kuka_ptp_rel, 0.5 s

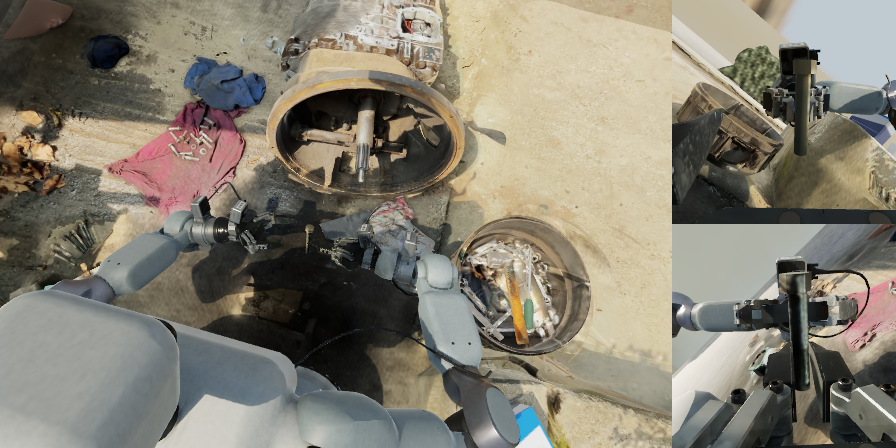R joints -52 43 -14 76 59 -7 -72, 331 -77 307, 0 100 -9, 77 -6 -63, 12. L joints 59 -64 4 -65 -58 -1 77, 340 -19 311, 16 -95 27, -76 5 64, 101. Camera 138 -189 1389, 23 6 -97, 27 -96 0

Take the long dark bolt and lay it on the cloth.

R: PTP_REL {A1 -0.01, A2 0.31, A3 -0.14, A4 0.19, A5 -0.11, A6 -0.05, A7 0.55}
R: GRIP(0.0)
L: PTP_REL {A1 -0.14, A2 0.16, A3 0.38, A4 -0.03, A5 -0.29, A6 -0.20, A7 -0.14}
L: GRIP(61.2)
